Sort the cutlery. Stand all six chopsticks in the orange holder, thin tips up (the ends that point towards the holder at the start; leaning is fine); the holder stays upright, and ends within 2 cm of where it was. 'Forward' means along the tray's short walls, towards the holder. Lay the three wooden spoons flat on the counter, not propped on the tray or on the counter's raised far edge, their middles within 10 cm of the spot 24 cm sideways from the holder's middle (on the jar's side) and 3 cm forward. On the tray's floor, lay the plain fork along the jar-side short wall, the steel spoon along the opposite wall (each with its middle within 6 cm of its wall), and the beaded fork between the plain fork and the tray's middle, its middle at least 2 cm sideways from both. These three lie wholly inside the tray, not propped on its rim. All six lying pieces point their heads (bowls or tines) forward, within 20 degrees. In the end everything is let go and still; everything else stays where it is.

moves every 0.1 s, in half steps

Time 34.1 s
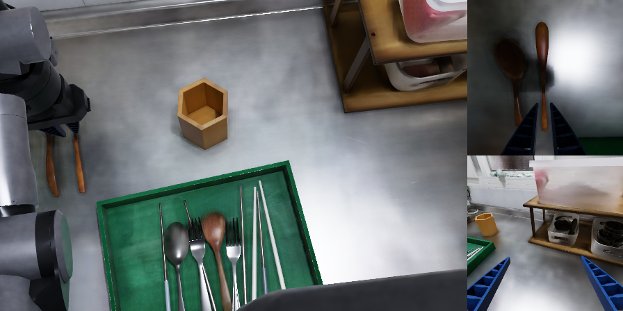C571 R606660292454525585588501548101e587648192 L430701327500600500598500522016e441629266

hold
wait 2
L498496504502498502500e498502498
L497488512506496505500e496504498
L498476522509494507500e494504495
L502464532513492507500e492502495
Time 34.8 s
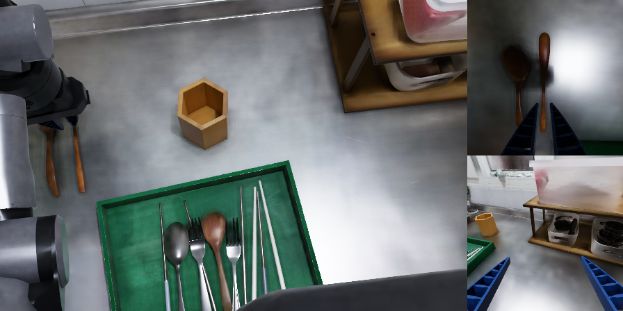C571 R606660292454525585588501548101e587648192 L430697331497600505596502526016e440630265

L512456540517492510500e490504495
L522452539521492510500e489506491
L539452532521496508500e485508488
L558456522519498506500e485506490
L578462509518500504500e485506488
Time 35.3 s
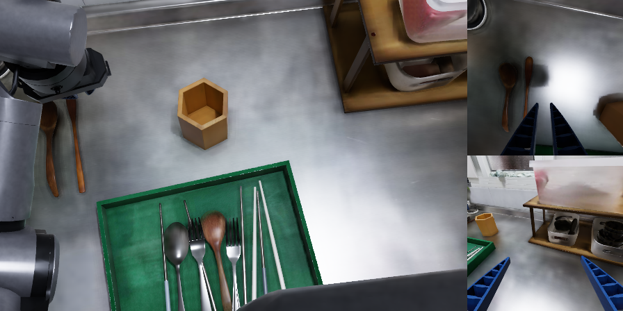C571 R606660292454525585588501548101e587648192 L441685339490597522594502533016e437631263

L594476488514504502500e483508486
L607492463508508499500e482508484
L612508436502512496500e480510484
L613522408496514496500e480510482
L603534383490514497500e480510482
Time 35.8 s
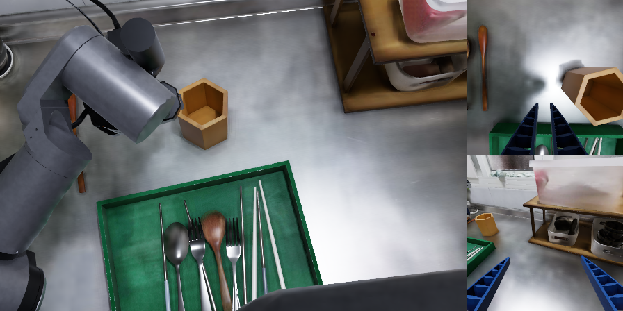C571 R606660292454525585588501548101e587648192 L470685323496596526596497527016e432633259

L591540365484514496500e482508482
L575542351480512496500e482508482
L557540345480512498500e482508482
L539534349478512500500e484506482
L523526364478510500500e487506487
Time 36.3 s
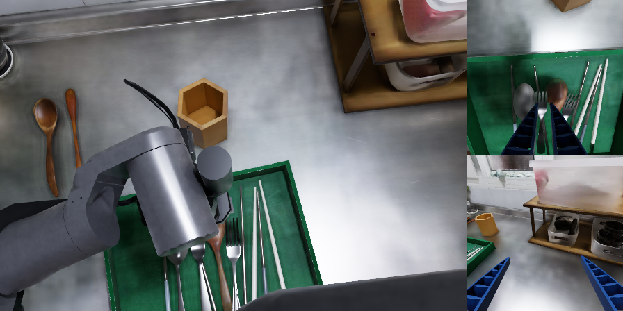C571 R606660292454525585588501548101e587648192 L487694285501600508598498519016e428635254

L512520387482506502500e489504489
L505514414486504502500e493502491
L501506450492504501500e494502495
L500502482e496500498
hold
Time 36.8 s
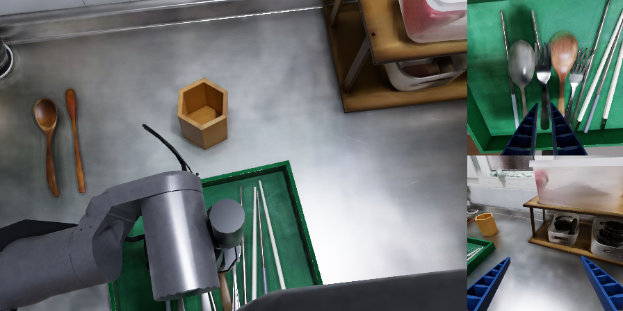C571 R606660292454525585588501548101e587648192 L488697269500600500599500516016e426636253

hold
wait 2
L500512502500498500508
L500524500500496500508
L500528498500498500505e491484509
L502528498e490478515
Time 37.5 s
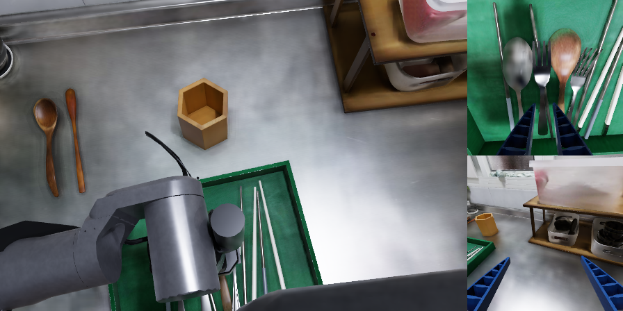C571 R606660292454525585588501548101e587648192 L488701269500600499598500518024e425635253

L496528504
L498528502
L498522500
L500514498e497484512
L502510498e496480516
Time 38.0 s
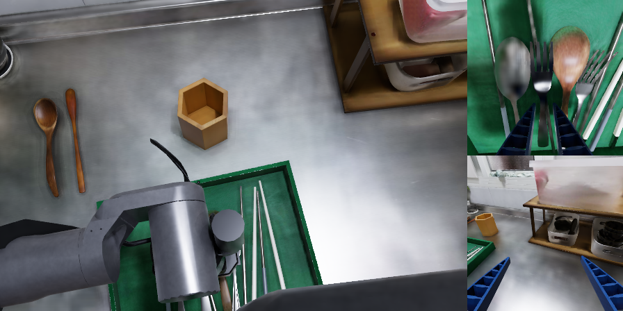C571 R606660292454525585588501548101e587648192 L488707269500600499598500518024e425633254

L498504504502500500476
L500502500500500500476
L500500500500500500490
L500500500500500500494
L500500500500500500494
L500500500500500500494
L500488502
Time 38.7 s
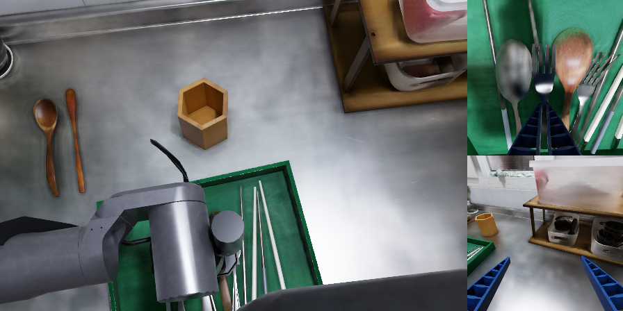C571 R606660292454525585588501548101e587648192 L488707269500600499598500518007e424631255

L500476502
L501470508
L501470508e496470522
L499470506e493466523
L497480506
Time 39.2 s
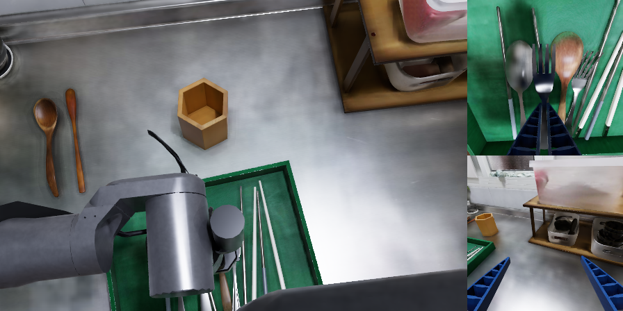C571 R606660292454525585588501548101e587648192 L488700270500600499598500518007e424626259

L500480504
L500474504
L501468508e496466520
L501468506e496460522
L499470508
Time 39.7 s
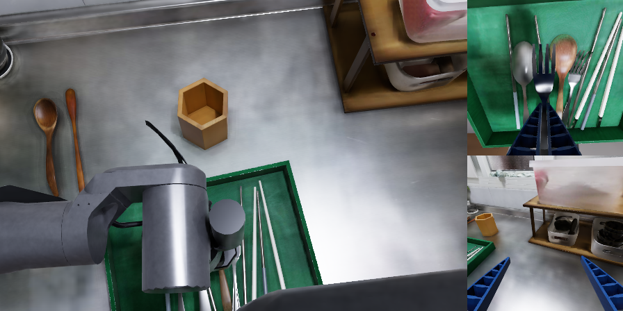C571 R606660292454525585588501548101e587648192 L488694270500600499598500518007e423621262

L500480504
L500490504
L500498502e499488506
Le499490506
hold
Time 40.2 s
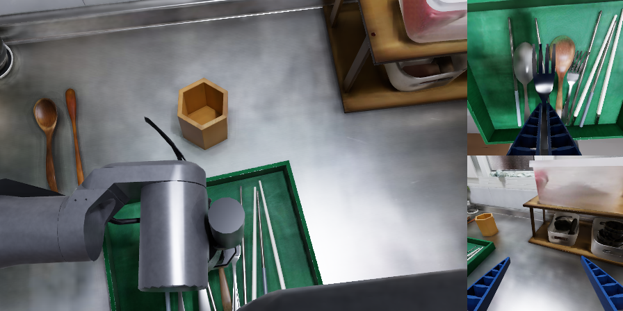C571 R606660292454525585588501548101e587648192 L488692271500600500598500518007e422618263

hold
hold
L488506503e487502491
L453524503500496496494e454508461
L414544497498492496494e422510425
L383554483498490500494e412504406
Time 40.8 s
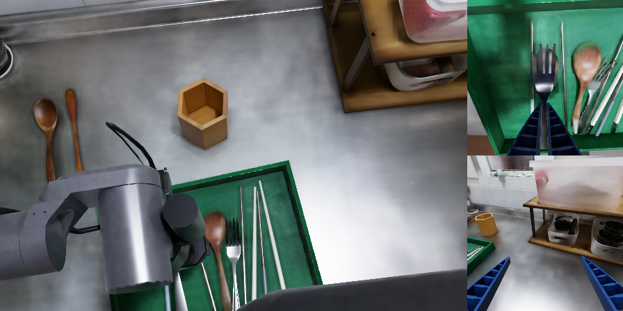C571 R606660292454525585588501548101e587648192 L475698271502600500598498520007e413619254

L386546475500494502494e423494409
L418530477500498504494e453492436
L467512490e483496474
L496502500
hold
